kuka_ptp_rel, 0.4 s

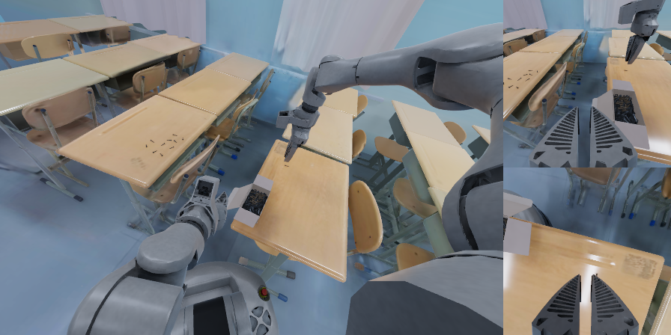R joints 59 -49 -136 -78 44 -36 55, 559 -385 84, 1 0 -100, 92 -39 1, 21. L joints 80 1 45 -154 27 74 -2, 384 -56 120, 73 -34 -60, -43 -90 0, 23. Base. Head -18 48. Camera 53 8 613, 63 -29 -72, -26 -95 17

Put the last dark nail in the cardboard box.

R: PTP_REL {A1 -8.34, A2 4.59, A3 2.14, A4 15.71, A5 -0.18, A6 6.73, A7 3.15}
R: GRIP(22.2)
L: GRIP(23.7)
